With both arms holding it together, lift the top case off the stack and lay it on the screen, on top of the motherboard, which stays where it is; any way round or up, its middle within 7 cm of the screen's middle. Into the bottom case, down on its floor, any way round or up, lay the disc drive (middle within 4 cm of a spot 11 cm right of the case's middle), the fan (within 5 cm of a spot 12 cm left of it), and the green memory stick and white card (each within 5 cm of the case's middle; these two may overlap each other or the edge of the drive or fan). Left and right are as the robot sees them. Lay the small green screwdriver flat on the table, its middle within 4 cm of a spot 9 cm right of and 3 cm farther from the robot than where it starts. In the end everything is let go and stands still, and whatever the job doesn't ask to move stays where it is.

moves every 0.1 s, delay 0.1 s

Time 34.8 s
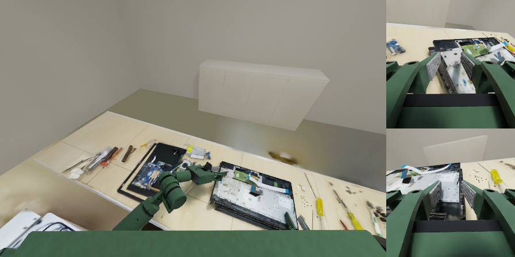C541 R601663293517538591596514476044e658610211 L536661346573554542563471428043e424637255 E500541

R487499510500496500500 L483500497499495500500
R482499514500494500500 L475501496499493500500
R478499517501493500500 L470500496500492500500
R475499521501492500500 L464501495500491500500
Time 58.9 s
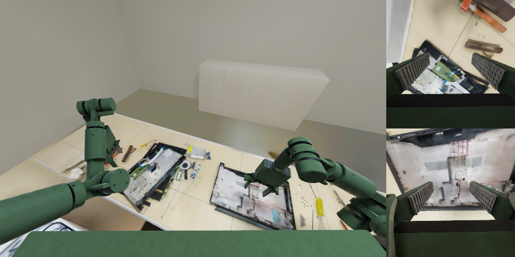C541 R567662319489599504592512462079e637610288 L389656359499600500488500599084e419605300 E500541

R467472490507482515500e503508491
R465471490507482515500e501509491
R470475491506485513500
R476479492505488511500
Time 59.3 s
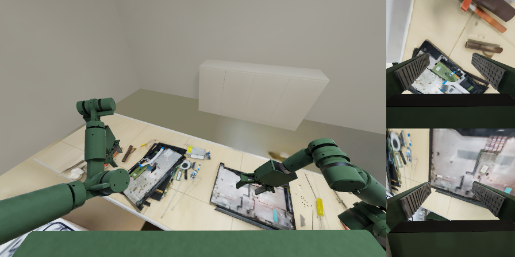C541 R552650315466594508593535489084e638612284 L389656359499600500488500599084e419605300 E500541

R484487495504492507500
R491493497502495504500
R496497498501498502500
hold
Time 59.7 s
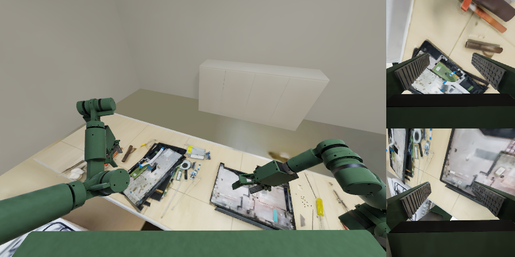C541 R546645312456589508590544501084e639613283 L389656359499600500488500599084e419605300 E500541

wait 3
B500495495
B500491490
B500486486
B499482484
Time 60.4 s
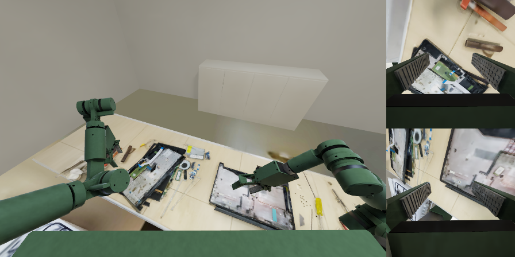C541 R547645312456589509590544501084e640613282 L390656359499600500488500599084e419605300 E500541

B499481483
B499480483
B499480483
B499480483
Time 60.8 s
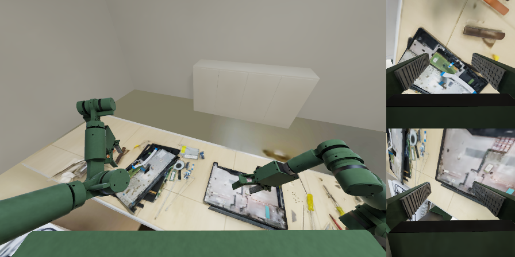C542 R550647311456589509590544500084e643615280 L393658359499600500489500599084e422607300 E500541

B499480483
B499480483
B499480483
B500481483
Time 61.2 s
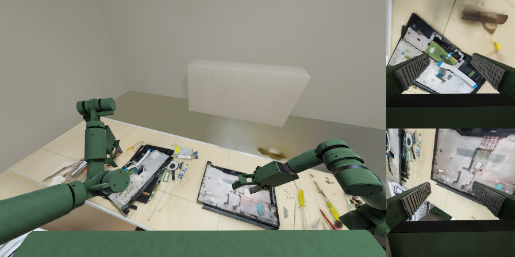C542 R550645309456589509590544500084e643614279 L393657357499600500489500599084e423605298 E500541

B500481483
B500481483
B499480483
B499480483
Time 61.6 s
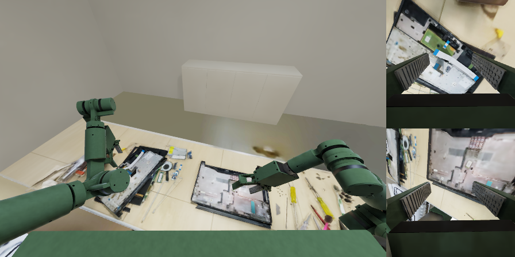C541 R549644310456589509590544501084e643613279 L393656357499600500488500599084e422604298 E500541

B499480483
B499480483
B499481483
B499481483
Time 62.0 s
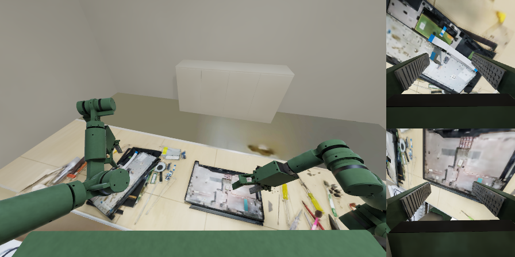C541 R551644313456589509590544501084e644612283 L394655359499600500488500599084e423604300 E500541

B499481483
B500480483
B500480484
B500480483
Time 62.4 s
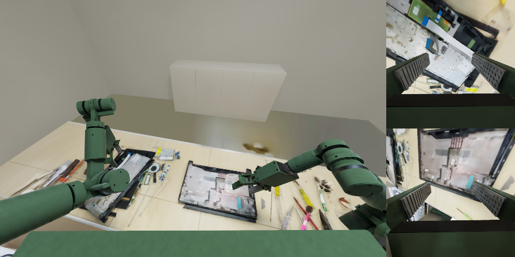C542 R550646312456589509590544500084e643615281 L393658361499600500489500599084e422606301 E500541

B499480483
B499481483
B499481483
B499481483
